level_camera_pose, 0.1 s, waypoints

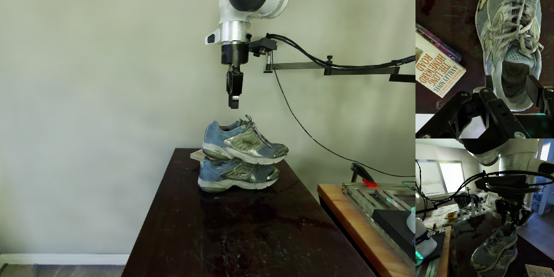R 76 113 647, 1 100 -5, 5 -5 -100, 45. Camera 377, 0 33 95, 100 0 0
R519528412501600495505495400045

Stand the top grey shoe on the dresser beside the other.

R518532412501600495505495400046
